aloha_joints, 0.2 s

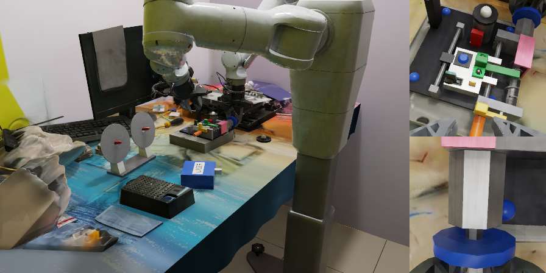R joints -150 65 117 -108 74 29 22, 362 -148 54, 0 3 -100, 100 -2 0, 11. L joints -17 -36 32 -108 -73 30 -29, 398 62 154, 8 -59 -80, -96 -25 9, 22. Camera -335 999 522, 55 -75 -36, -81 -59 -1
[-0.296, -0.630, 0.558, -1.879, -1.275, 0.521, -0.506, 0.28, -2.625, 1.134, 2.046, -1.884, 1.294, 0.506, 0.376, 0.14]

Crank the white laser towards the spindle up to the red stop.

[-0.296, -0.630, 0.558, -1.879, -1.275, 0.521, -0.506, 0.28, -2.618, 1.122, 2.043, -1.916, 1.300, 0.514, 0.359, 0.10]
